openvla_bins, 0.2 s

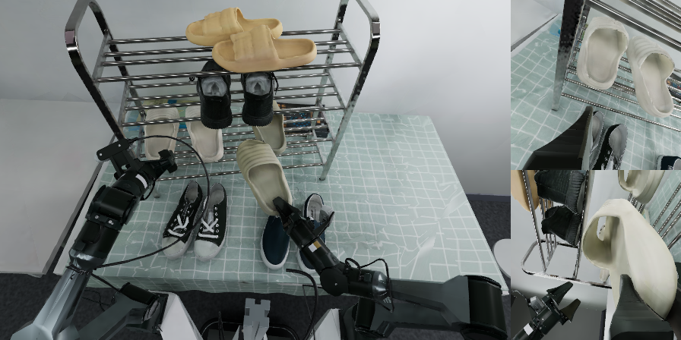R 63 89 718, -55 -69 48, 16 47 87, 26. L -257 -18 689, -4 -36 93, 91 -40 -12, 95. Camera 907, 3 -57 -82

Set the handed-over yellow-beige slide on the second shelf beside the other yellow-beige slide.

149 122 131 126 122 138 0 110 129 137 130 114 136 255
